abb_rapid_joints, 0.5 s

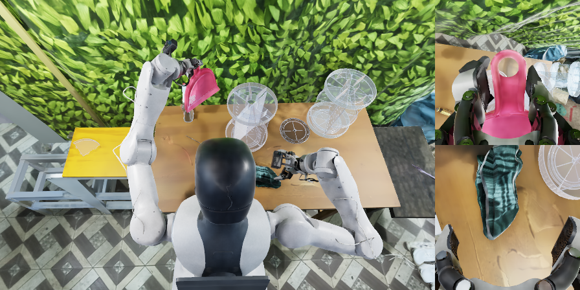R joints -124 -20 156 -134 16 -45 78, 278 -258 177, 28 59 -76, 95 -26 15, 120. L joints -13 -74 -50 -54 8 47 -70, 661 85 411, 65 -48 -59, 6 -74 67, 41. Camera -137 7 1208, 46 0 -89, -2 -100 -1
T_ROB_R: MoveAbsJ [-124.4,-19.7,155.5,-134.2,15.9,-45.0,78.0], vmax, fine, tool0;
T_ROB_R: g_MoveTo 119.6;
T_ROB_L: MoveAbsJ [-13.2,-73.9,-49.6,-54.0,7.9,47.2,-69.6], vmax, fine, tool0;
T_ROB_L: g_MoveTo 41.0;

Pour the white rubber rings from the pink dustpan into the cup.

T_ROB_R: g_MoveTo 120.4;
T_ROB_L: MoveAbsJ [-15.4,-80.7,-50.9,-49.6,7.3,46.0,-66.0], vmax, fine, tool0;
T_ROB_L: g_MoveTo 0.0;
